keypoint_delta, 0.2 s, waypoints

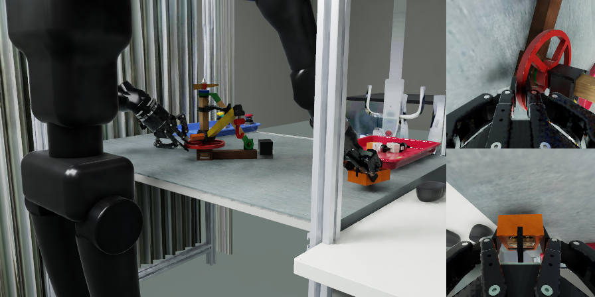R 326 251 978, 57 72 38, -55 -1 84, 53. L -115 243 1314, 64 70 30, 64 -71 28, 13. Camera 289, 0 19 98, 100 1 0

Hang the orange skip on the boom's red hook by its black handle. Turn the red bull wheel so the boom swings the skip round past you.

R500487500496499506506499492 L505500490487510506504491511
